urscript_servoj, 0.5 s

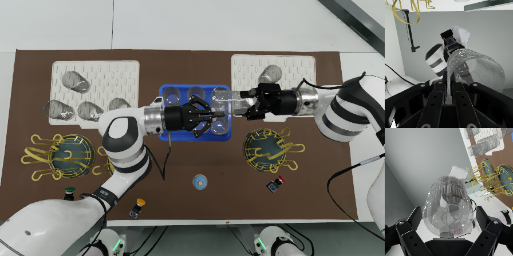R joints -3 13 1 -110 87 88 -11, 582 -145 316, -2 100 -1, -39 -2 -92, 88. L joints -13 13 -21 -109 -106 121 -49, 552 -94 315, 8 -100 0, 100 8 4, 7. Camera 449 -1 856, 12 -2 -99, -1 -100 2
servoj([-0.0436, 0.2275, 0.0176, -1.9230, 1.5259, 1.5381, -0.1861]) # right
rq_move(0) # right
servoj([-0.2290, 0.2332, -0.3696, -1.9108, -1.8570, 2.1094, -0.8611]) # left
rq_move(235) # left

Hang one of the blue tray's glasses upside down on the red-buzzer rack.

servoj([-0.0415, 0.2485, 0.0213, -1.8991, 1.5415, 1.5425, -0.2009]) # right
servoj([-0.2287, 0.2283, -0.3692, -1.9151, -1.8564, 2.1104, -0.8635]) # left
rq_move(254) # left
